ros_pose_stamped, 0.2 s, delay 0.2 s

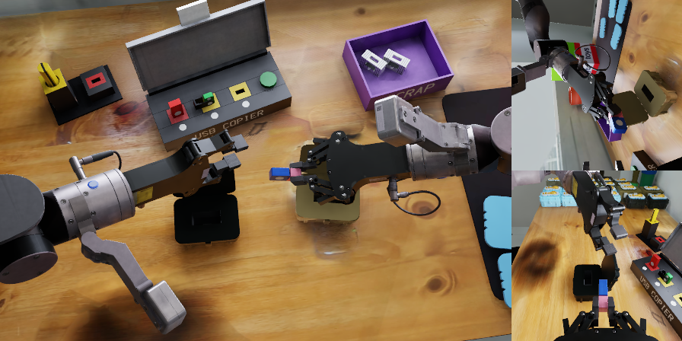R 375 -57 141, 4 94 -34, 100 -2 5, 10. L 388 31 181, 41 -86 -30, -18 25 -95, 34. Camera 125 14 812, 36 -2 -93, -5 -100 0
right_pose: {position: {x: 0.3747, y: -0.0571, z: 0.1409}, orientation: {x: -0.577, y: -0.583, z: -0.422, w: 0.387}}
right_gripper: {position: 0.0103}
left_pose: {position: {x: 0.3883, y: 0.0310, z: 0.1813}, orientation: {x: -0.200, y: 0.782, z: -0.580, w: 0.113}}
left_gripper: {position: 0.0335}

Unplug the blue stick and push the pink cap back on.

right_pose: {position: {x: 0.3504, y: -0.0864, z: 0.1089}, orientation: {x: -0.616, y: -0.609, z: -0.395, w: 0.307}}
right_gripper: {position: 0.0000}
left_pose: {position: {x: 0.3872, y: 0.0394, z: 0.1870}, orientation: {x: -0.291, y: 0.761, z: -0.578, w: 0.049}}
